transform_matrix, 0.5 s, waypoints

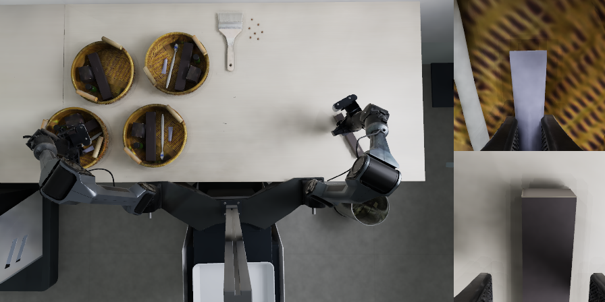R 240 -435 39, 0 0 -100, 44 -90 0, 52. L 168 563 30, -12 -5 -99, -89 -44 13, 13. Camera 110 2 1146, 4 1 -100, -3 -100 -1
right matrix: 0.896 0.445 0.003 0.240 0.445 -0.896 -0.001 -0.435 0.002 0.003 -1.000 0.039; gripper: 0.052
left matrix: 0.439 -0.890 -0.122 0.168 -0.899 -0.435 -0.054 0.563 -0.005 0.134 -0.991 0.030; gripper: 0.013

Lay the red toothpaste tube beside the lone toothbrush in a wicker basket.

right matrix: 0.896 0.445 0.002 0.241 0.445 -0.896 -0.003 -0.435 0.000 0.003 -1.000 0.040; gripper: 0.051
left matrix: 0.450 -0.884 -0.125 0.168 -0.893 -0.447 -0.054 0.563 -0.008 0.136 -0.991 0.024; gripper: 0.010
